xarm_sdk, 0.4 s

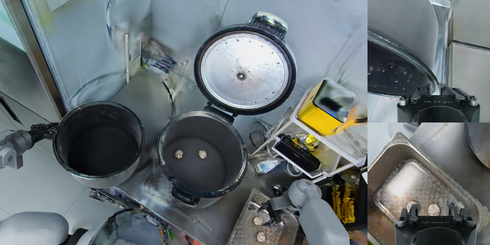R 299 -510 128, -14 7 -99, 92 38 -11, 54. L 422 445 223, 78 -15 -61, 10 99 -12, 18. Camera -1 -4 1196, 53 -5 -85, 22 -96 19
right.set_servo_cartesian([298.8, -509.9, 127.8, -173.9, -6.8, 112.0])
right.set_gripper_position(453)
left.set_servo_cartesian([421.7, 445.4, 222.7, -168.6, 51.5, -176.7])
left.set_gripper_position(151)

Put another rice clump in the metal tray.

right.set_servo_cartesian([356.3, -464.7, 231.8, -174.0, -6.3, 113.3])
right.set_gripper_position(458)
left.set_servo_cartesian([420.7, 446.3, 220.8, -168.6, 50.8, -176.6])
left.set_gripper_position(0)
